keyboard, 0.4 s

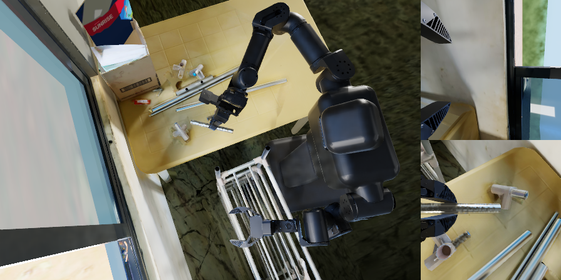R 4 1308 416, -37 91 -19, 25 29 92, 20. L 56 1193 -30, -96 28 -2, -3 -2 100, 94. Camera 1382, 0 97 25, 100 0 0

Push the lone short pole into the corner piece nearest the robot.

R> d3 s1 k1 q1 j1 x20
